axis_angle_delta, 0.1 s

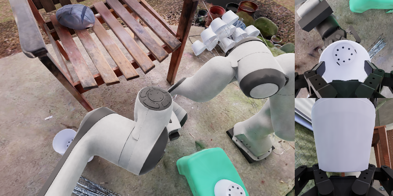R 117 133 278, -41 76 50, 88 47 0, 58. L 135 99 353, -5 9 -99, -99 12 6, 80. Camera 18 156 969, 42 -22 -88, -45 -89 0

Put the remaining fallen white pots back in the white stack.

right position: 0.0 0.0 0.0; gripper: 5.8
left position: 0.0 0.0 0.2; rotation: -0.66 0.39 0.65 0.2; gripper: 8.0
